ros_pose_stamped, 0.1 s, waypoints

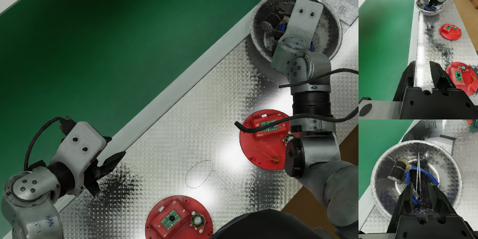R 261 -432 40, 27 -66 -70, -92 -40 3, 29. L 314 -2 117, 2 -79 -61, -100 -3 1, 29. Camera 126 24 729, 23 -22 -95, -68 -73 0
right_pose: {position: {x: 0.2607, y: -0.4317, z: 0.0398}, orientation: {x: 0.773, y: -0.501, z: 0.318, w: 0.224}}
right_gripper: {position: 0.0294}
left_pose: {position: {x: 0.3144, y: -0.0018, z: 0.1169}, orientation: {x: 0.646, y: -0.623, z: 0.312, w: 0.311}}
left_gripper: {position: 0.0292}

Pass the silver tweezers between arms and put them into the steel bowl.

right_pose: {position: {x: 0.2615, y: -0.4257, z: 0.0609}, orientation: {x: 0.776, y: -0.500, z: 0.320, w: 0.212}}
right_gripper: {position: 0.0288}
left_pose: {position: {x: 0.3142, y: -0.0019, z: 0.1170}, orientation: {x: 0.645, y: -0.627, z: 0.309, w: 0.308}}
left_gripper: {position: 0.0291}
